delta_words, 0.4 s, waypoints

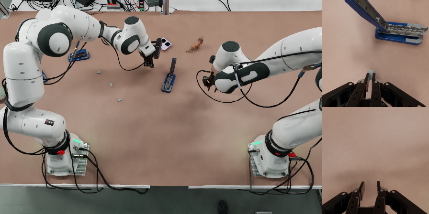R 277 1044 584, 0 100 0, 95 0 -30, 32. L -66 1090 782, 21 98 -5, -20 -1 -98, 10. Camera 1137, -1 91 42, 100 1 0

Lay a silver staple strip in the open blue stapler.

R tipaway 0 open 1 L right 25 up 18 near 52 ccw 30 tipleft 6 close 10
